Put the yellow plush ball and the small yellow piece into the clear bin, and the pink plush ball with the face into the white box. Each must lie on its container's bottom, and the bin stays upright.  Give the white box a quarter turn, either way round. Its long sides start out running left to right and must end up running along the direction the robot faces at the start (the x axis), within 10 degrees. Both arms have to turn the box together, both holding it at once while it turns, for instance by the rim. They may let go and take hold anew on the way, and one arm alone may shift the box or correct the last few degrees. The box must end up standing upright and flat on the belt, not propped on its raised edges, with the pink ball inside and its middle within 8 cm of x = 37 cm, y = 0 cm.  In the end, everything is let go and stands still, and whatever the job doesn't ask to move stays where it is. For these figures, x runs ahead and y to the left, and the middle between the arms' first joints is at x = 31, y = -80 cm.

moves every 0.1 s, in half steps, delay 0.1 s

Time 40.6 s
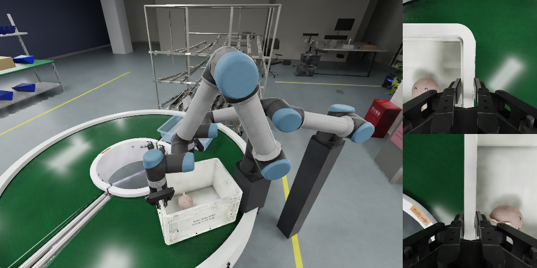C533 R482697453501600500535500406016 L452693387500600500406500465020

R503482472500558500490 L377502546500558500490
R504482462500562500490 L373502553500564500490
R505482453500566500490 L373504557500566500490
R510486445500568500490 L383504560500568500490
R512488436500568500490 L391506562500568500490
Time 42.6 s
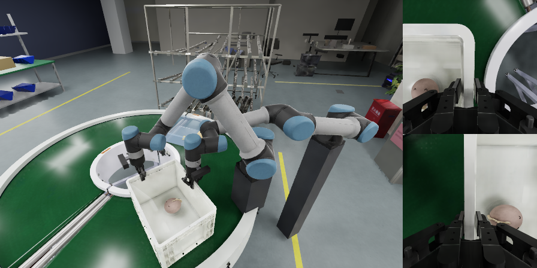C533 R491696417500600500415500447016 L421693433500600500447500585020

R508506466500526500490 L524518537499526502490
R505514476500516500490 L515524523499516502490
R502518483500508500490 L509526513499510502490
R502514487 L504524506
R503510490 L501520503
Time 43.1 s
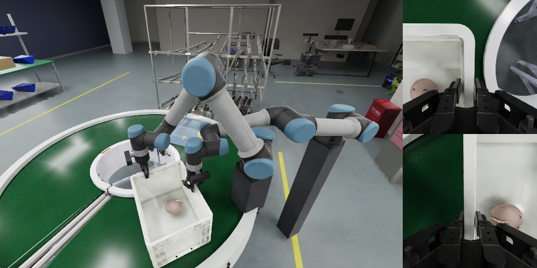C533 R492698414500600501410500457016 L424695437500600500456500590019

R503504490 L502514501
R503500490 L501512498
R503500490 L503510499
R504500491 L503510499
R504500491 L503508499
R504500491 L503508499
R504500491498500499540 L503510499498500499540
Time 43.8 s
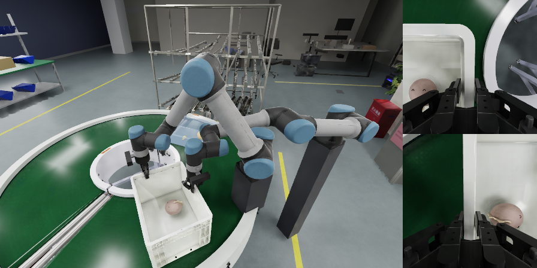C533 R492699414500600501410500457016 L424696437499600500457499590019

R504502491498500499540 L503512499498500499540
R504502491498500499540 L503512499498500499540
R504502491498500499540 L503510499498500499540
R504480493500500500535 L503488499500500500531
R502458496500500500520 L504468497500500500516
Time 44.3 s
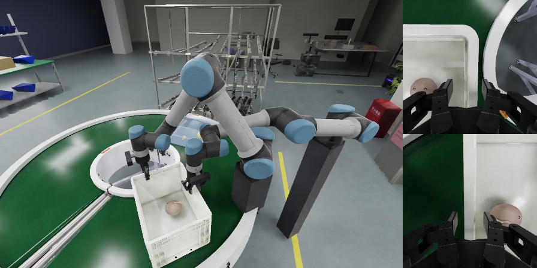C533 R492699414500600500410500457054 L424696438500600500457500590058

R504418502500500500506 L504428500
R506382505 L507396504
R508358511 L512374508
R510346516 L513362513
R508376515 L512392513
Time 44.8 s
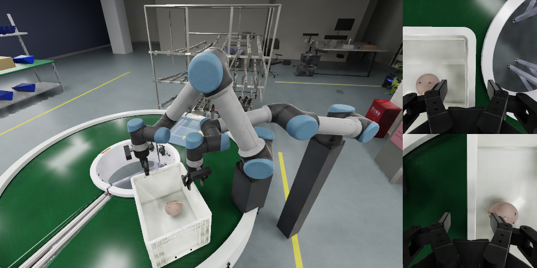C533 R493686414501600500410501457060 L425683438500600501457499590060

R504410513 L509426509
R502442510 L504458504
R500464509 L502480501
R498476508 L500494500
R498480508
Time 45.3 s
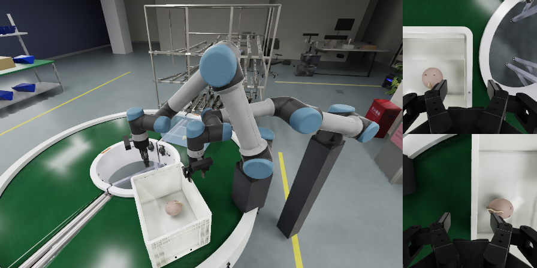C533 R494677415501600500410501457060 L426673440500600501457499590060

R496484507 L498506499
R497484505 L498508499
R497484505 L498508499
R497484505 L499508497
R497484505 L499508497
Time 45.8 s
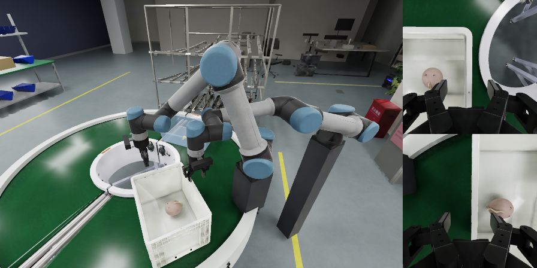C533 R494677415501600500410501457060 L426673440499600500457499590060

R497484505 L501506498
R497484505 L501504498
R497486505 L501504498
R497488505
R496490504
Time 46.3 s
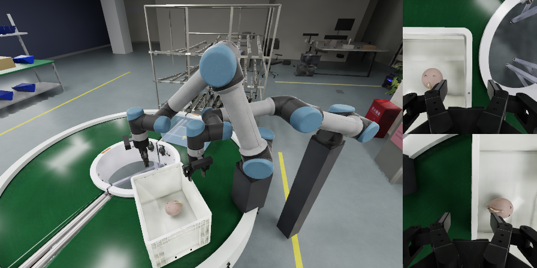C533 R494676415501600500410501457060 L425673440499600500457499590060

R496490504
R496492503
R496492503
R497494501
R499494502
R499494502
R499494502
R497494501
R497494501
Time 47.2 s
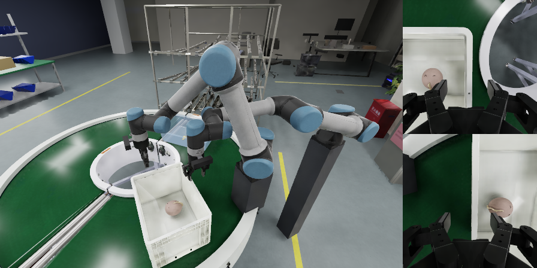C533 R494675415500600500410500457060 L426674439500600500457500590060

R497494501
R497496501
R497496501
R499496502
R499498502
hold
R497496501
R497496501
R497496501
R497496501
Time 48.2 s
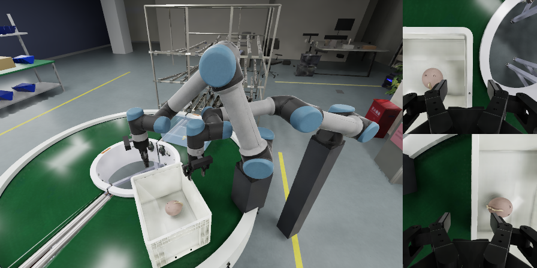C533 R494676415500600500410500457060 L426674439500600500457500590060

done
